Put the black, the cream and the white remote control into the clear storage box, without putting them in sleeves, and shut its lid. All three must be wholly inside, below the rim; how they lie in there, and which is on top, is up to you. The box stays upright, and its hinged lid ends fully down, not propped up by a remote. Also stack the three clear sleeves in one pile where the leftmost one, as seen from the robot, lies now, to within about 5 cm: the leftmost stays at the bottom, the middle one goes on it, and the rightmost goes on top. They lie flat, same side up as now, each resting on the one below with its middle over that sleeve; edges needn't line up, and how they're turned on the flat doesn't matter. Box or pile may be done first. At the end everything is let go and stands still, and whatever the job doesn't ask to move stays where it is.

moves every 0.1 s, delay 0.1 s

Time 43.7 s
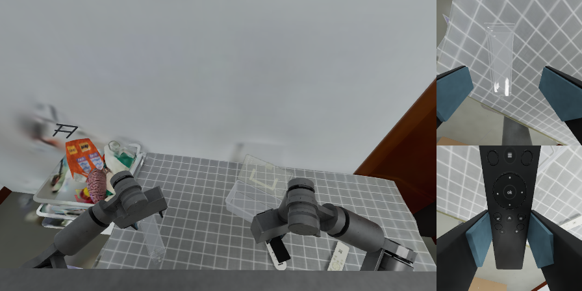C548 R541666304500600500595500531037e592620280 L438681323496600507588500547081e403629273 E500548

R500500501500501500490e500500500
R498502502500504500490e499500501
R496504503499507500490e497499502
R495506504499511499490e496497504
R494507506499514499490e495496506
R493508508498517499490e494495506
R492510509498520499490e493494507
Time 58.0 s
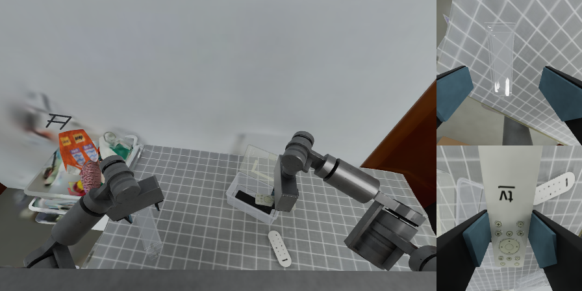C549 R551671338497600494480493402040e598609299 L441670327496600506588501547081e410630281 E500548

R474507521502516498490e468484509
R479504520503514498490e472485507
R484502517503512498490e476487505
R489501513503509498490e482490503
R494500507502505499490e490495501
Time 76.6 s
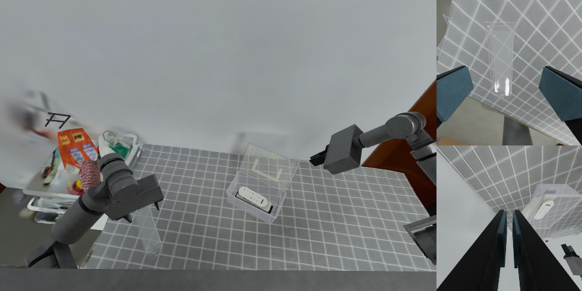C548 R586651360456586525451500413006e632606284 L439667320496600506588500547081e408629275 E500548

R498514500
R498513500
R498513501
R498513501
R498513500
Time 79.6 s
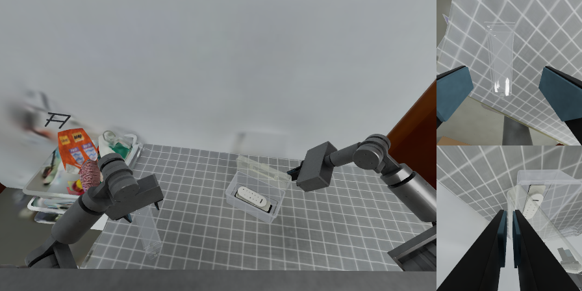C548 R564659349456586525451500413006e624616278 L439667320496600506588500547081e408629275 E500548

R494501490
R493503489
R494503489
R494504490
R494506490
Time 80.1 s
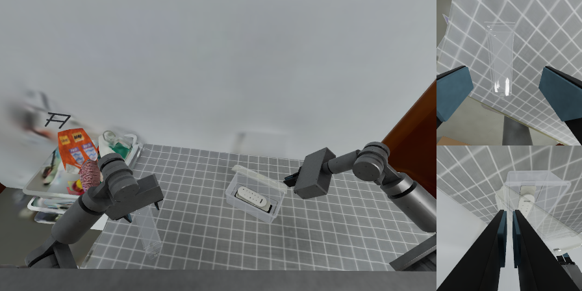C548 R561660344456586525451501413006e624619275 L439667320496600506588500547081e408629275 E500548

R494506491
R494507492
R494508492
R495508492
R496509493
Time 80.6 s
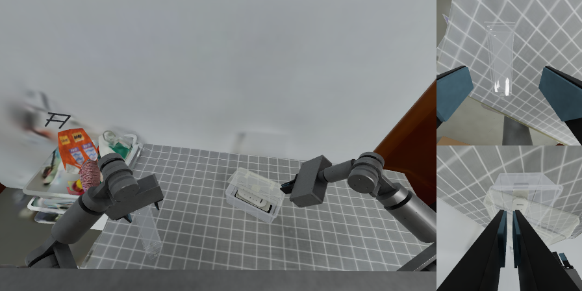C548 R558664339456586525451501413006e623622271 L440667320496600506588500547081e408629275 E500548

R496510493
R496509494
R496507496
R497506497
R499490498
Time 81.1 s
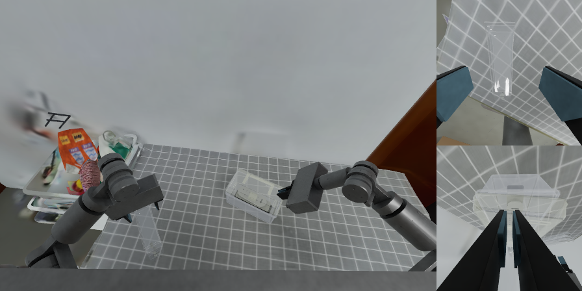C548 R556669337456586525452501413006e623623269 L440667320496600506588500547081e408629275 E500548

R500475499
R504469499500500500540
R508468497500500500540
R509468497501500500540
R509468496501500500540
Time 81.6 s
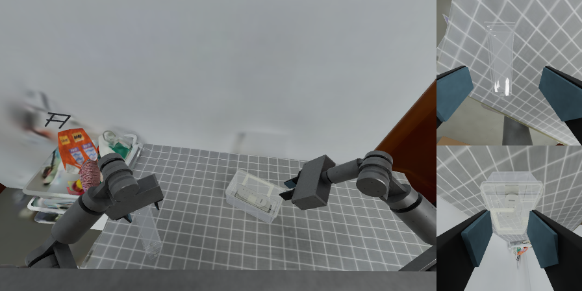C548 R558654334456587524452500412057e624620273 L440667320496600506588500547081e408629275 E500548

R509468496500501500525
R509468497500501500506
R505482499
R502495501
hold
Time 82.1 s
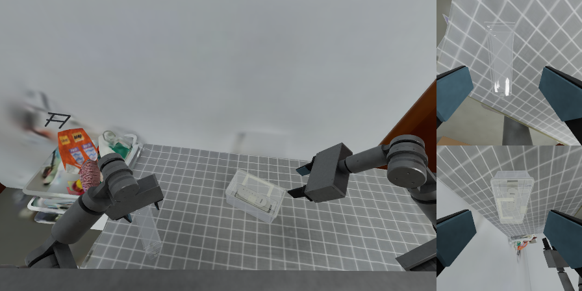C548 R561642333456586525451500413081e627616277 L440667320496600506588500547081e408629275 E500548

hold
hold
hold
hold
hold
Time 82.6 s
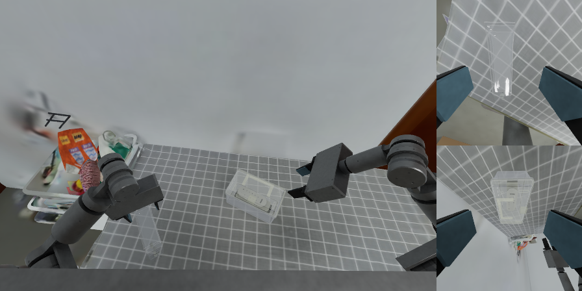C548 R561642333456586525451500413081e627616277 L440667320496600506588500547081e408629275 E500548

hold
hold
hold
hold
hold
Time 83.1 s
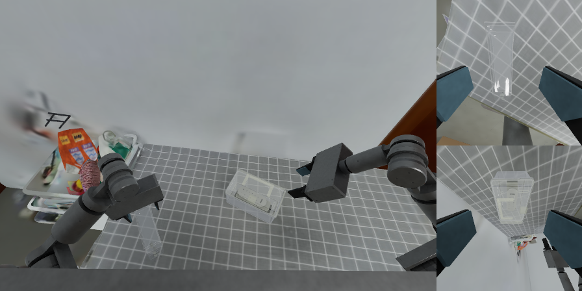C548 R561642333456586525451500413081e627616277 L440667320496600506588500547081e408629275 E500548

hold
hold
hold
hold
hold
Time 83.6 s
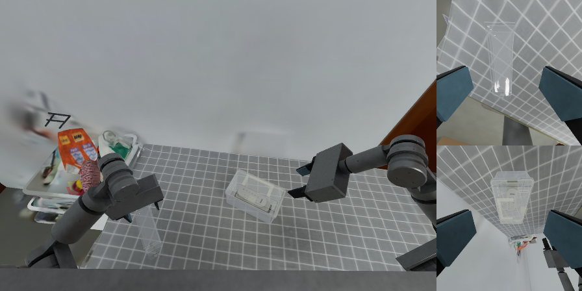C548 R561642333456586525451500413081e627616277 L440667320496600506588500547081e408629275 E500548

done
